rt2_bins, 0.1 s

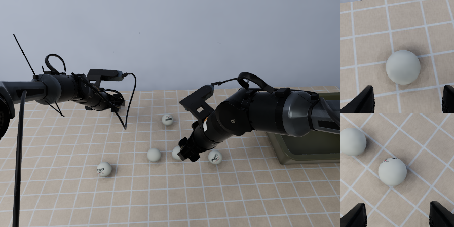R 321 -27 102, 34 27 -90, 66 -75 2, 57. L 515 230 67, 59 -9 -80, -13 -99 1, 56. Camera 8 26 537, 70 1 -71, -1 -100 -2

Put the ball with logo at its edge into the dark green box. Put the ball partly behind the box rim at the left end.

0 129 130 125 128 128 128 110 128 128 128 128 128 128 110
